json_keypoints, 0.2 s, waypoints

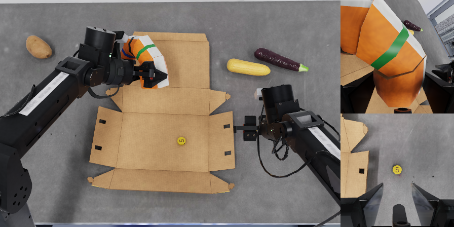R 338 -239 77, 41 1 -91, 2 -100 0, 46. L 444 41 165, 33 -73 -60, -46 -68 57, 70. Camera -15 -15 848, 46 2 -89, 2 -100 -1
{"right": {"points": [289.6, -240.2, 186.2, 337.6, -205.9, 76.7, 339.0, -271.8, 76.4]}, "left": {"points": [403.9, 127.8, 237.1, 423.4, 10.1, 190.5, 464.3, 71.4, 139.2]}}

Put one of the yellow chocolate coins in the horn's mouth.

{"right": {"points": [289.3, -240.4, 186.0, 337.5, -206.1, 76.5, 338.9, -271.8, 76.2]}, "left": {"points": [402.3, 125.3, 238.9, 434.7, 25.2, 176.4, 447.8, 60.3, 145.7]}}
